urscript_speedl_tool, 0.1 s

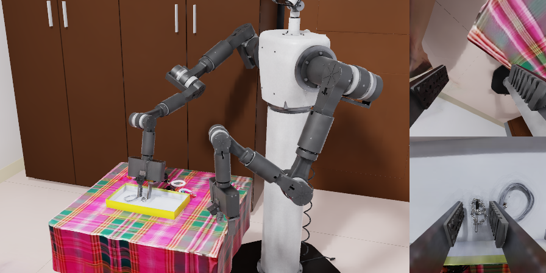R -235 849 1667, -9 97 -22, -93 0 38, 32. L 67 788 1336, 6 100 -1, -38 3 93, 80. Camera 878, 0 34 94, 100 0 0

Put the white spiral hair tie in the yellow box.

speedl(in_tool([0.026, -0.007, -0.055, 0.00, 0.00, 0.00]), a=5) # right
rq_move(153) # right
speedl(in_tool([0.000, 0.000, 0.000, 0.00, 0.00, 0.00]), a=5) # left
rq_move(0) # left
